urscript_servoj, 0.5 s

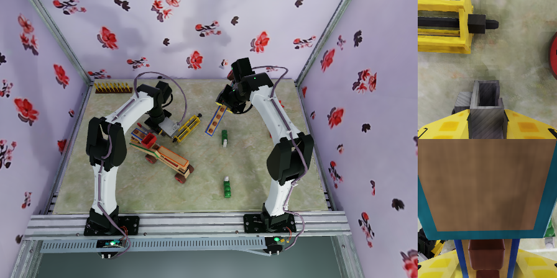R joints 17 109 108 -64 -16 44, 419 -129 210, 32 38 -87, -32 -82 -48, 31. L joints -23 126 108 -71 0 105, 400 140 64, 1 -1 -100, -80 61 -1, 24. Camera -121 -44 912, 48 -3 -88, -2 -100 2
servoj([0.2919, 1.8986, 1.8889, -1.1083, -0.2781, 0.7675]) # right
rq_move(169) # right
servoj([-0.3928, 2.2027, 1.8877, -1.2364, 0.0004, 1.8303]) # left
rq_move(190) # left

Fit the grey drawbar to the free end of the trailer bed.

rq_move(255) # right
servoj([-0.4895, 2.1013, 2.1261, -1.4547, 0.1925, 1.7691]) # left
rq_move(255) # left
